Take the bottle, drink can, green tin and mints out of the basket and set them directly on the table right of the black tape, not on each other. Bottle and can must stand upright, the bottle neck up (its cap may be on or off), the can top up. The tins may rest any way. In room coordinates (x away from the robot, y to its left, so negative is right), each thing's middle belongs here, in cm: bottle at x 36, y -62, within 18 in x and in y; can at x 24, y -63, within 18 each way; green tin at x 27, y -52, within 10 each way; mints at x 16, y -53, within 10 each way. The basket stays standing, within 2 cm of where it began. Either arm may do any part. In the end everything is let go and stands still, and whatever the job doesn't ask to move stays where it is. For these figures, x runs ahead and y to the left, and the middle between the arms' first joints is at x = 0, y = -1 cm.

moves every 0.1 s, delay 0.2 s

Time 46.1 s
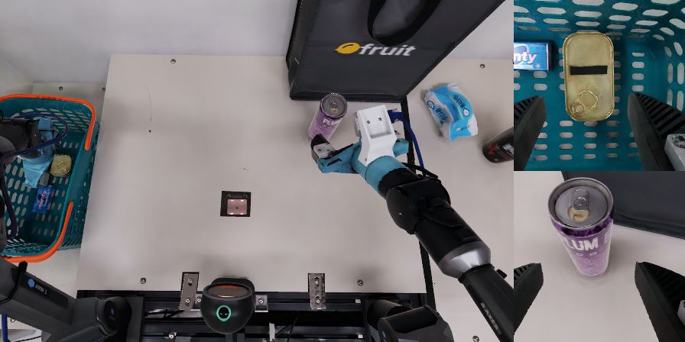C575 R546650314481569569597501525082 L369695311464593508508495600072

R488516531503499501500 L491534502494500499500
R486518535504499501500 L489538501495500499500
R489513529504498500500 L490529501497501500500
R491508522503499501500 L492520503
R493504516503499501500 L494514505
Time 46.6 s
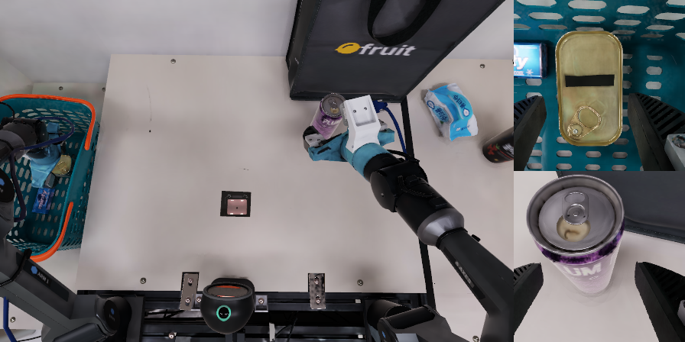C575 R543658322482570569597500525082 L366706310466594500507502600072

R495503513503499501500 L495510507
R495502510 L496508506
R496499507 L497504505
R497497505 L499502505
R497496504 L499501505
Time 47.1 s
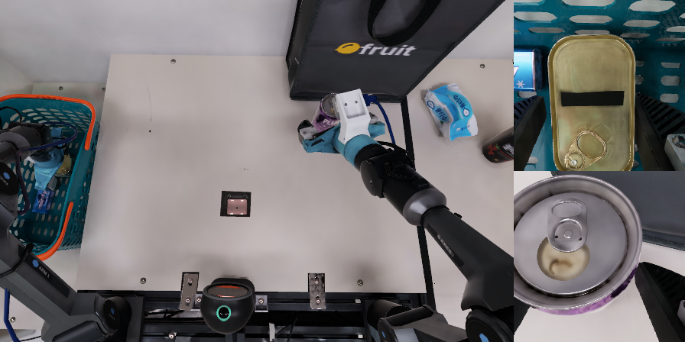C575 R542662327481570569597500526082 L364712310465594499507504600072

R497495504 L500500505
R498495504502500501460 L500500505502501500460
R498495503502500501460 L500500504502501500460
R498496503502500500460 L500500503502500500460
R499498502502500500460 L500500502501500500460
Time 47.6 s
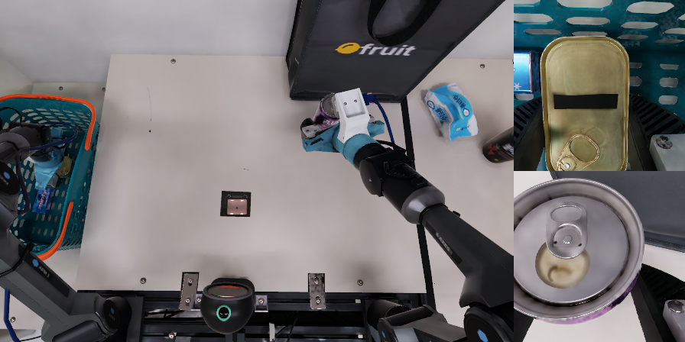C575 R541662328481570569597500526062 L363712311465594500507503600055

R499498502501500500460 L500500502501500500460
R499498501501500500460 L500500502501500500460
R499497501 L507487502
R499496501 L514474503
R499495501 L518465502501500500490
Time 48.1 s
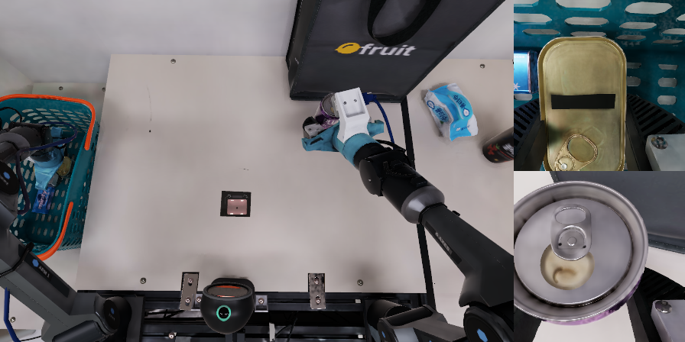C575 R541662328481569570597500526057 L363712311465594500507503600053

R498493502 L520455505502502500490
R498490502 L520451503501503501490
R498488502 L518452501500504501490
R499484503 L517453500499505501490
R499480503 L517453500499506501490
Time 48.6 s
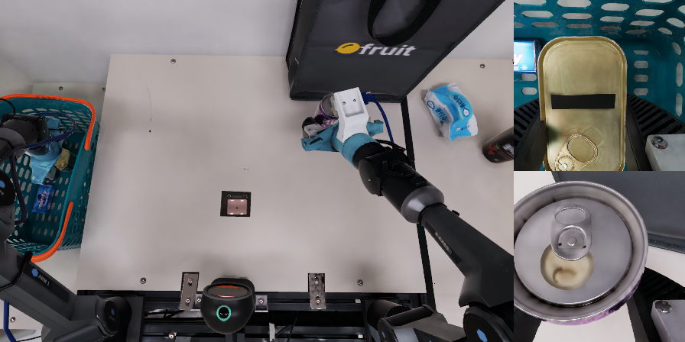C575 R541662328481570569597500526057 L369700313465593504510499600053

R500468503 L519444502499510502490
R500456503504500501490 L522435504499512502490
R505447503505501501490 L523433505500514502490
R509445502505502502490 L523435506501514502490
R514452499504503502490 L521446504501512502490
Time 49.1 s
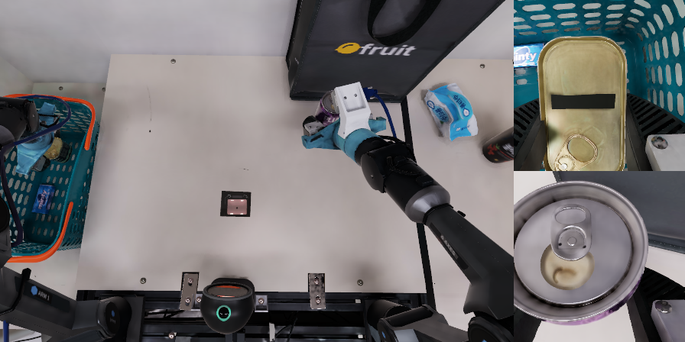C575 R541659327482572567597500526057 L374683315463593507520500598053

R518460498503504501490 L519457502500510502490
R514471499503503501490 L514472500500506501490
R509478501503502501490 L509482500
R505482502504501501490 L505488500
R504483503504501501490 L504489500
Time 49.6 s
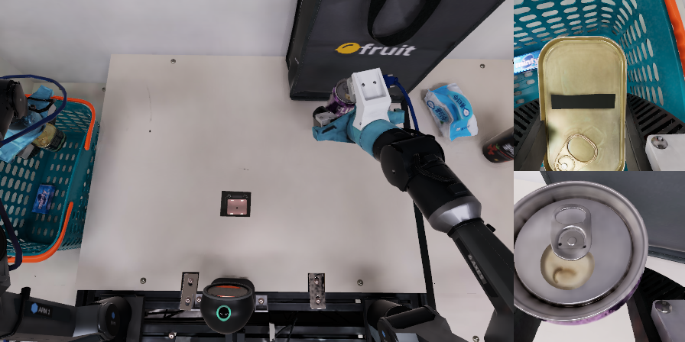C575 R544646326483572568597501524057 L381665317462592514535500594053

R504482504504501501490 L504489500
R504482504505501501490 L504489500
R503484504504501501490 L503491500
R502489503 L502494500
R501495502 L501497500
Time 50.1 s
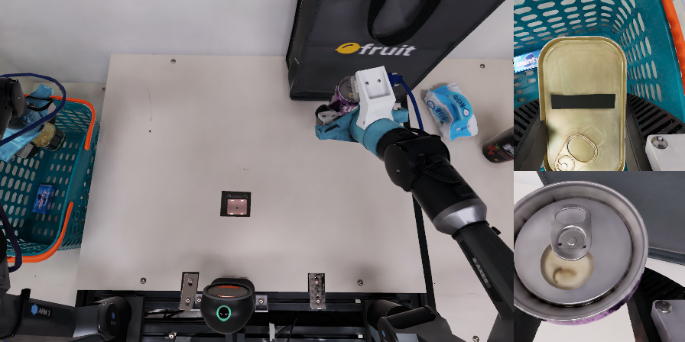C575 R545645326483571568597501523057 L381664317462592514535501594053

hold
hold
hold
R509495497500502500490 L509489501500504500490
R518489493500505500490 L517478502500508501490
R526487490499507500490 L526472504500511501490
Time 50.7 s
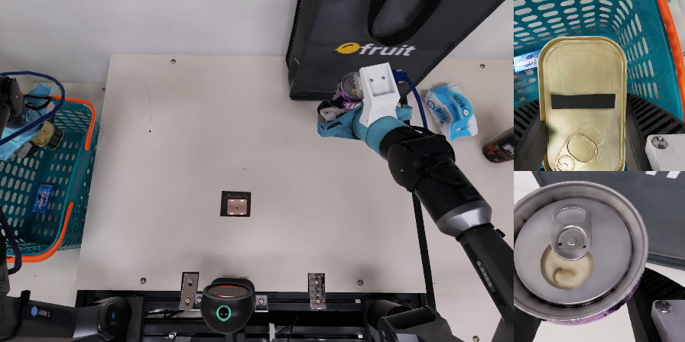C575 R545642327483569570597501522057 L382662317463592514536500593053

R529489488498508501490 L531472504500513501490
R533493487498508500490 L535479504500513500490
R534496486498509500490 L537485503499513500490
R534499484498509500490 L538490503499512500490
R533503483497510501490 L539493503499512499490
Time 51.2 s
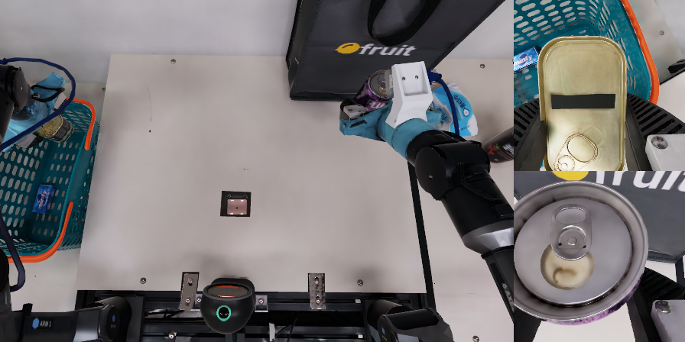C575 R556635324490568573599502513057 L394652319465591521551500586053

R535505482497510501490 L541495503499512499490
R535506482497511501490 L542498503499512499490
R535506482497511501490 L543499503499512499490
R535507482497511500490 L543501502498512499490
R535508481498512500490 L543503501498512500490
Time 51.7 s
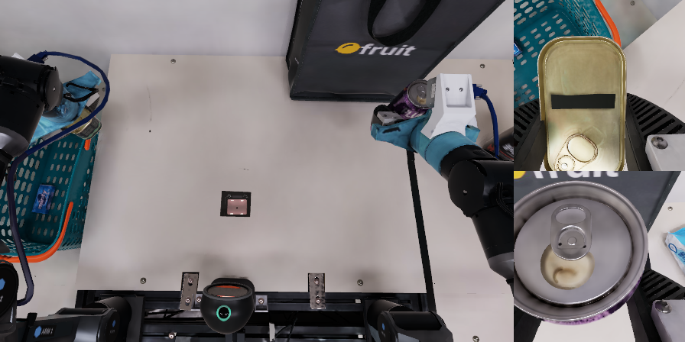C575 R570634319499568573600502500057 L409649320469592525564500577053

R535509481498512501490 L543504501498511500490
R535510481498512501490 L543505501499511500490
R536510481498512500490 L543506501499511499490
R534510481498512500490 L542508501498511499490
R534510481498512500490 L543509501498511499490
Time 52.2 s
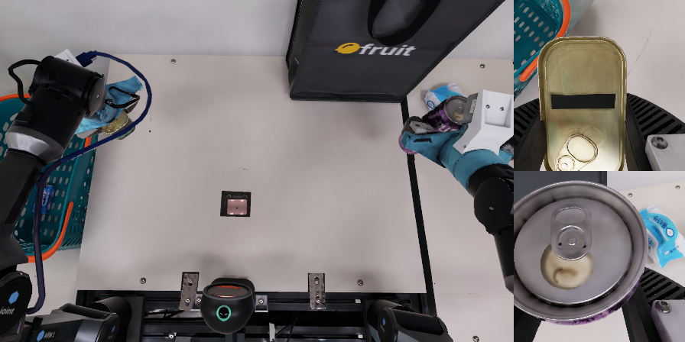C575 R586635311512569572598503481057 L430648321476592529578501562053

R534510480498512500490 L543510500498511500490
R534510480498512500490 L543511499498511500490
R534511480499512500490 L543511499498510500490
R534511480499512500490 L543511499498510500490
R534510481499512499490 L543511499498510500490
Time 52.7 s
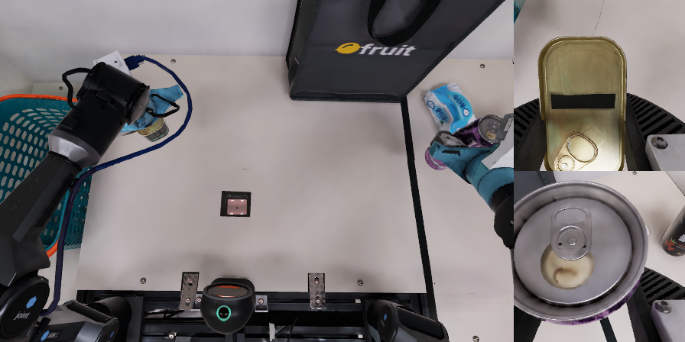C575 R599637304523570568594502466057 L446650321481593532587500550053

R533510481500512499490 L543512497498510500490
R533510481500512499490 L543512496498510500490
R533511480500513499490 L542512496498510500490
R532512480500512499490 L542513496498511500490
R532513480500512499490 L542513496499511500490
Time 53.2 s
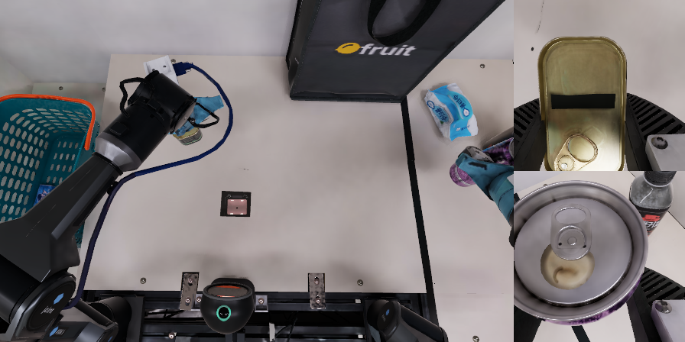C575 R615640295536570562585502448057 L466652320488593534594500534053

R532514479499512500490 L543514496499511500490
R531516480499512500490 L543514496499510500490
R530519480499511500490 L542515496499510500490
R527522482499510500490 L540517496500510500490
R526523482499510500490 L539518495500509500490
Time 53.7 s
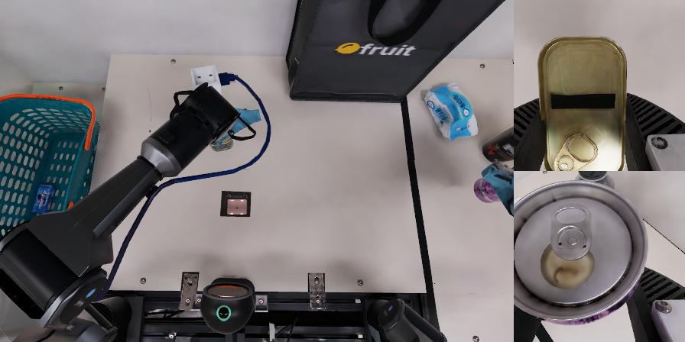C575 R628643287548568555575501434057 L484656318493594534598500519053

R523526484499509501490 L538522497501509500490
R520527485499508501490 L536523499501509500490
R514523489499505501490 L527519501501507500490
R509521493499504501490 L518518502501505500490
R506519496 L514518503502503499490
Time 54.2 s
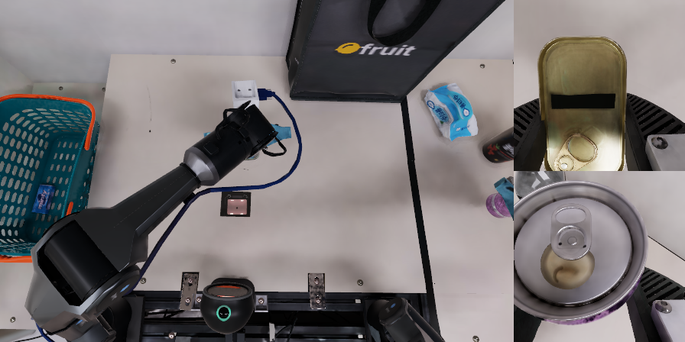C575 R637649280555568549566500425057 L498662315496594534600501508053

R503518498 L510518503
R502518498 L508519503
R500518498 L503519503
R500518499 L500518504
R499517499 L498517504
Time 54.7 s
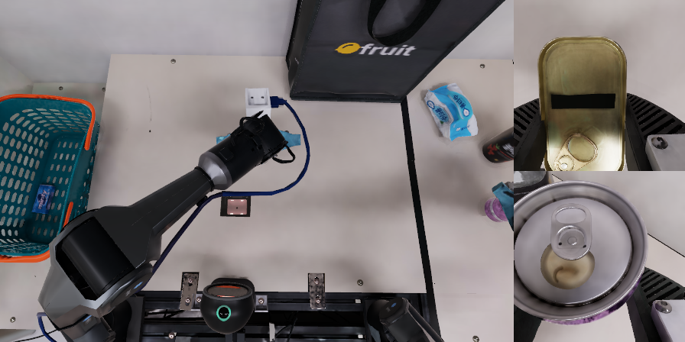C575 R640655278557568547563500423057 L504668314499594535600500503053

R499514499 L498515504
R498514499 L498515504
R498515499 L498515504
R498515499 L498515504
R498513499 L498513504
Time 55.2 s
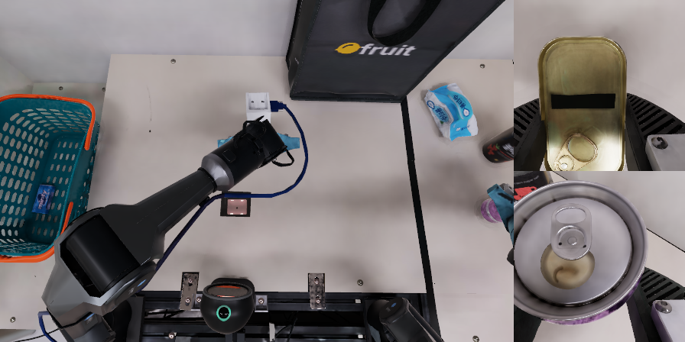C575 R640657278557568547563500423057 L504671314499594535600500502053

R498511500 L498510504
R498509500 L497508504
R497509500 L497507504
R497509499 L497507504
R497509499 L498506504
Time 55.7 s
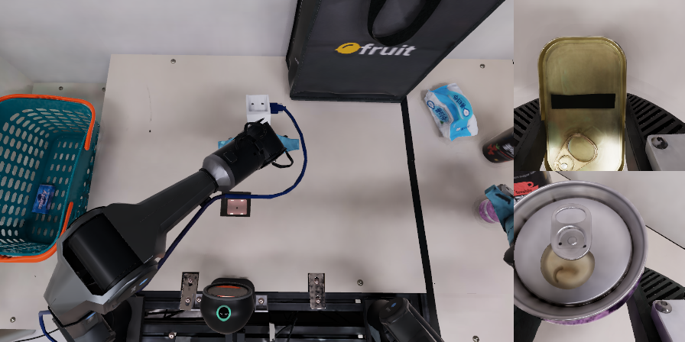C575 R640659278557568547563500422057 L504673314499594535600500502053

R498507500 L499504502
R498504500 L499502501
hold
hold
hold
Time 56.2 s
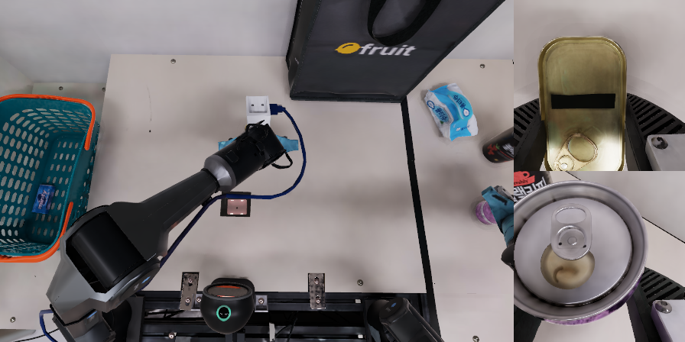C575 R640661278556569546563500422057 L503675315499594535600500502053

hold
R500500500500500500531 L500499500500500500520
R500500500500500500531 L500499500500500500520
R500500500500500500525 L500499500500500501517
R497505498498500502506
R496507497498500502500
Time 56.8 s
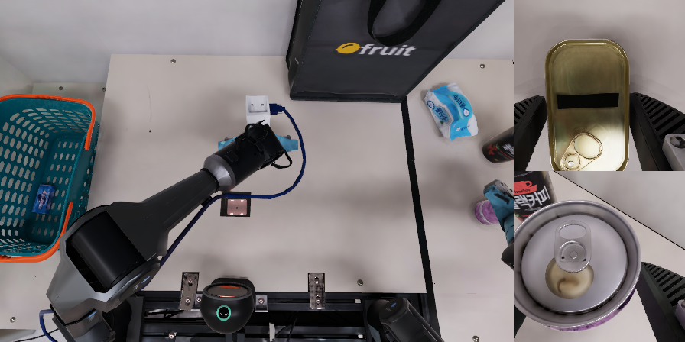C575 R641660278558567547563500422083 L503675315499593536600500502071

R496506497498500502500 L498502498
R496506497498500502500 L498502498
R494497495 L499492494498499501500
R492488493 L501481491
R488475491 L497465489498500500500
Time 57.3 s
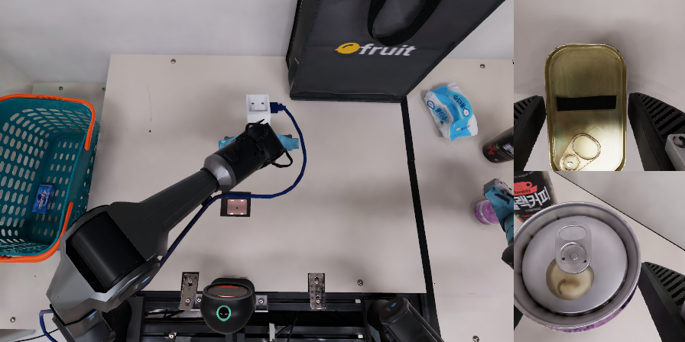C575 R640660278557567547563500423085 L504674316499593536600500502073

R486465489 L493453488498502500500
R482462488499500501500 L481453489498507500500
R478463487498499501500 L470459491498511502500
R473469491497496502500 L463473495498512503520
R471474494496495503500 L460485496497512504520
